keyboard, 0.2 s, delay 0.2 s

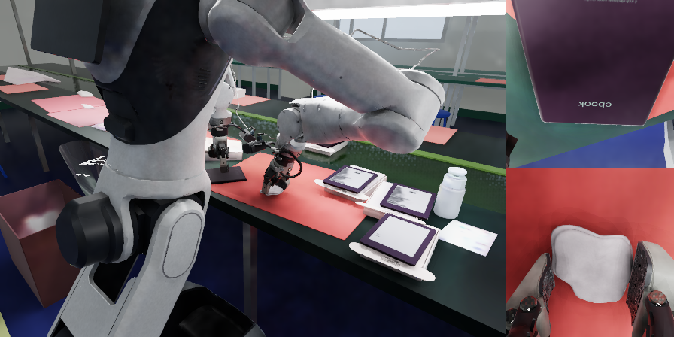R 57 439 849, -28 92 26, 69 0 73, 56. L -110 420 979, -1 100 0, 30 0 -96, 119. Camera 460, 0 40 92, 100 0 0

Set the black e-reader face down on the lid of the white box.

R> f2 x7 L> a1 s2 e1
